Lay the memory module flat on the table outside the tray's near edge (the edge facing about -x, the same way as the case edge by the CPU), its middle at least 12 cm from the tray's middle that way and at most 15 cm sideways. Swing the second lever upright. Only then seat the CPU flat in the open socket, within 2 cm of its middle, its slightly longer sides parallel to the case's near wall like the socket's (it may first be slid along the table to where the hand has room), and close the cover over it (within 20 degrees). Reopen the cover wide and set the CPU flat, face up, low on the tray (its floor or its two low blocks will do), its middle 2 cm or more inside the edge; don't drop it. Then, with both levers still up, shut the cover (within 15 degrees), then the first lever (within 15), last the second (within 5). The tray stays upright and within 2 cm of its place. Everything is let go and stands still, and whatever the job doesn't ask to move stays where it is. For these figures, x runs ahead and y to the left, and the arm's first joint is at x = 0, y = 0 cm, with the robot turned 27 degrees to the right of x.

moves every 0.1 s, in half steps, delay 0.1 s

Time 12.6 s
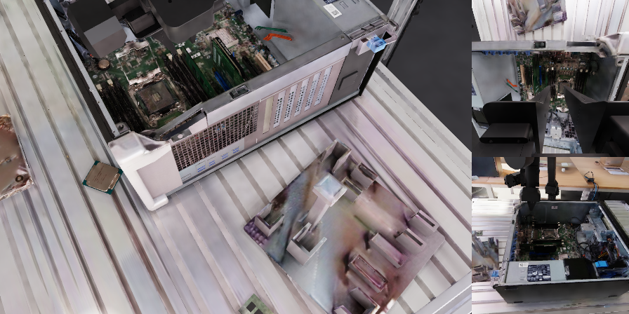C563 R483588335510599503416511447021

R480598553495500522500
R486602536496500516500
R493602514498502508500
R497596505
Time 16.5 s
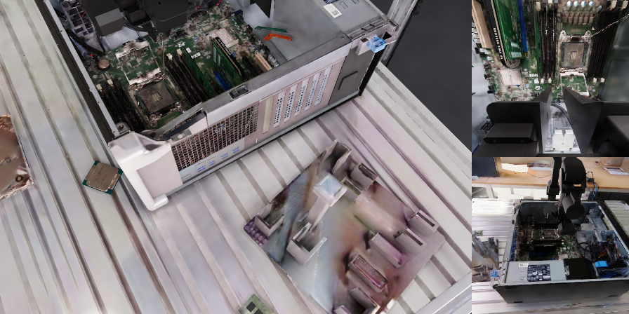C563 R471613360499600500415499448012

hold
hold
R497464496
R495428493
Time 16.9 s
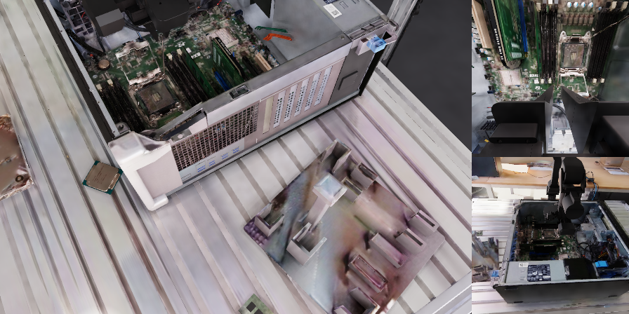C563 R471612360499600500415500448012

R488416478496476496505
R483426467491450491505
R478436455490436488507
R473438451490434488500
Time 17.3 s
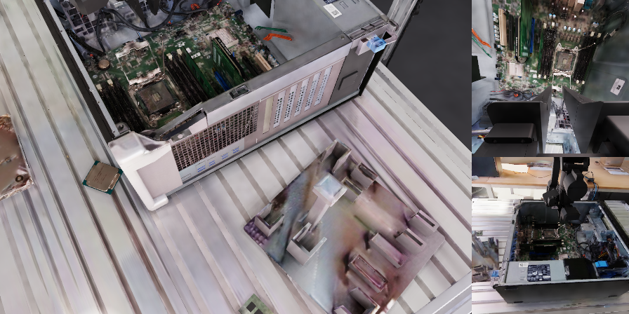C563 R467596354504600497433500426018

R466448443492434489509
R458456436492434489506
R449468432495434488515
R444474429497434487510
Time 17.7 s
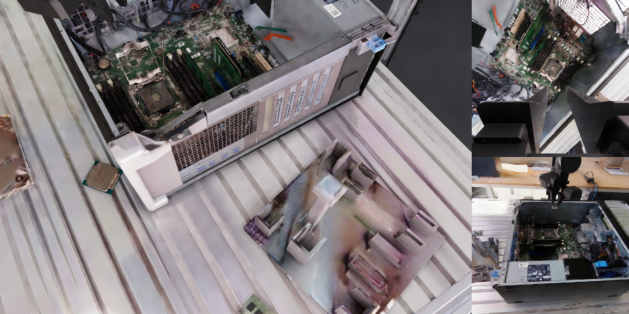C563 R459586341514599497473500404032

R439484425499434488516
R437490421499432488508
R439504429500432487516
R445518436500434487508
